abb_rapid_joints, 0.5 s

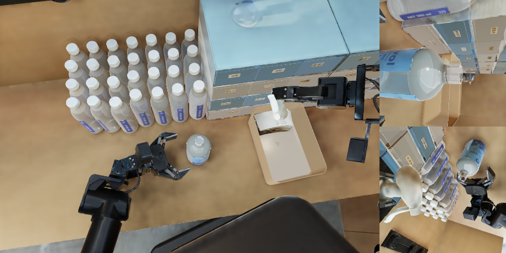R joints -27 -130 52 -143 32 -13 -20, 315 -265 342, 57 65 -51, 0 61 79, 30. L joints -12 20 -39 -78 11 -8 -60, 354 -55 61, -6 -97 -23, -100 7 0, 107. Camera 165 22 844, 31 -14 -94, -42 -91 0
T_ROB_R: MoveAbsJ [-26.9,-130.1,52.5,-143.0,32.1,-13.5,-19.6], vmax, fine, tool0;
T_ROB_R: g_MoveTo 30.3;
T_ROB_L: MoveAbsJ [-12.4,20.2,-39.3,-77.6,10.9,-8.4,-59.9], vmax, fine, tool0;
T_ROB_L: g_MoveTo 106.6;

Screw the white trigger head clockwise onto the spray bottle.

T_ROB_R: g_MoveTo 0.0;
T_ROB_L: MoveAbsJ [-8.3,16.3,-40.4,-80.5,7.0,-5.4,-49.8], vmax, fine, tool0;
